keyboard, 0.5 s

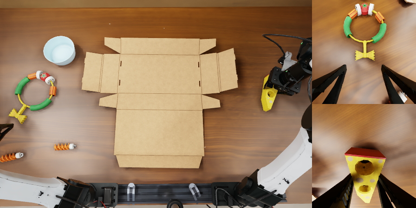R 439 761 303, -7 100 0, 92 7 -38, 45. L -533 728 169, 28 81 52, 88 1 -48, 77. Camera 788, 0 95 30, 100 0 0

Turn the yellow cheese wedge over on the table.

R> d3 r1 s3 i10 e4 j18 x8
